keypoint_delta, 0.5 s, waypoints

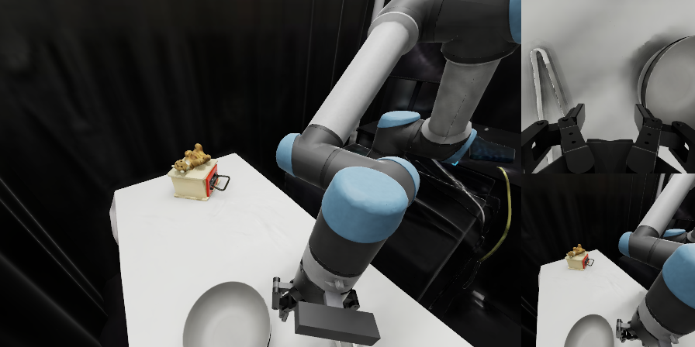R 64 428 179, -15 99 2, -98 -15 10, 58. Camera 549, -2 55 84, 100 3 0

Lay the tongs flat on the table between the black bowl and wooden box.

R575555528550491506520514485
